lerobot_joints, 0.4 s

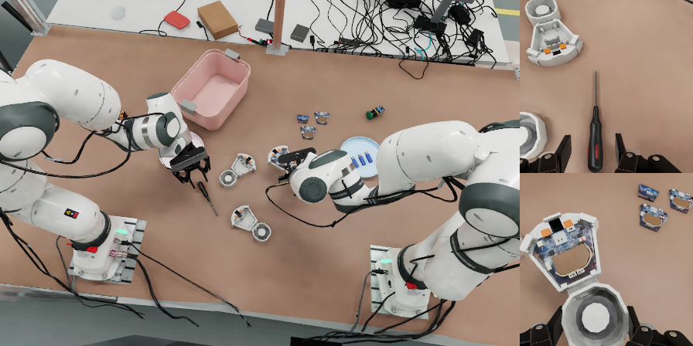R joints 57 5 2 -147 -73 154 105, 284 -128 99, 51 5 -86, 31 -94 14, 66. L joints -12 5 -26 -152 -45 138 144, 222 223 72, -43 -31 -85, -59 81 0, 50. Camera -184 -28 1122, 41 3 -91, 10 -99 2
{"right_j1.pos": 57.4, "right_j2.pos": 5.4, "right_j3.pos": 1.8, "right_j4.pos": -146.8, "right_j5.pos": -73.4, "right_j6.pos": 153.6, "right_j7.pos": 104.9, "right_grip.pos": 74, "left_j1.pos": -12.0, "left_j2.pos": 5.4, "left_j3.pos": -26.1, "left_j4.pos": -152.0, "left_j5.pos": -45.0, "left_j6.pos": 138.0, "left_j7.pos": 143.9, "left_grip.pos": 56}

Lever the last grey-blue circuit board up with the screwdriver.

{"right_j1.pos": 57.1, "right_j2.pos": 17.5, "right_j3.pos": 0.1, "right_j4.pos": -141.6, "right_j5.pos": -87.8, "right_j6.pos": 160.6, "right_j7.pos": 128.8, "right_grip.pos": 30, "left_j1.pos": -12.0, "left_j2.pos": 5.6, "left_j3.pos": -26.3, "left_j4.pos": -152.0, "left_j5.pos": -45.1, "left_j6.pos": 138.2, "left_j7.pos": 143.9, "left_grip.pos": 56}
